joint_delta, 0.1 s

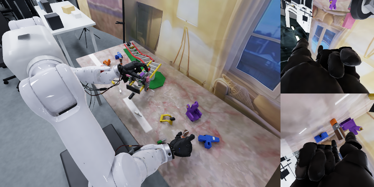R joints -84 -30 30 -74 18 -7 -66, 428 -445 64, 80 54 -26, -57 82 -1, 35, tips -19 -128 181, -16 -175 184, -18 -134 104, -4 -136 98, 14 -135 95. L joints 90 -73 -51 -102 55 -6 27, 398 -91 281, 0 -100 5, 91 2 42, 39, tips 3 128 197, 6 178 185, 1 131 108, 14 131 99, 30 132 94. Camera 39 -550 773, 39 54 -75, 81 -59 0

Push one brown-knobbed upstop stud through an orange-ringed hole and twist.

R511488499512493502508503t501499500i500500500l500500500 L500500500500500500500502t501500500i501499500
